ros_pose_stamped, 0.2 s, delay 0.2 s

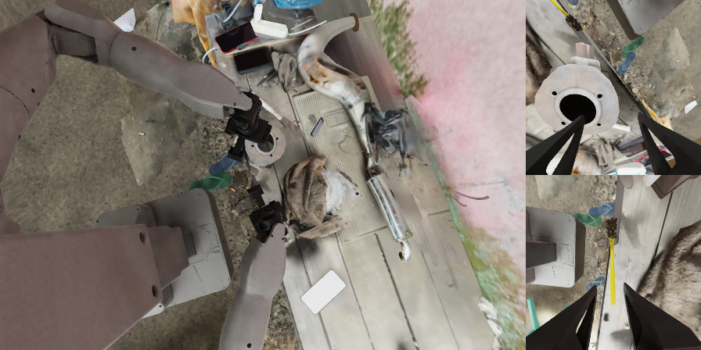R 423 38 50, -4 21 -98, 99 16 0, 40. L 442 285 139, -1 0 -100, -80 60 1, 80. Camera 411 32 965, 4 14 -99, 96 -28 0
right_pose: {position: {x: 0.4234, y: 0.0380, z: 0.0503}, orientation: {x: -0.643, y: -0.759, z: -0.068, w: 0.082}}
right_gripper: {position: 0.0403}
left_pose: {position: {x: 0.4422, y: 0.2854, z: 0.1392}, orientation: {x: 0.446, y: -0.895, z: -0.003, w: 0.003}}
left_gripper: {position: 0.0796}

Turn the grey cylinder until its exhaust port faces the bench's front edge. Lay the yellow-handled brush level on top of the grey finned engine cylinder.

right_pose: {position: {x: 0.4240, y: 0.0406, z: 0.0474}, orientation: {x: -0.639, y: -0.761, z: -0.069, w: 0.087}}
left_pose: {position: {x: 0.4452, y: 0.2857, z: 0.1328}, orientation: {x: 0.450, y: -0.893, z: 0.001, w: 0.001}}
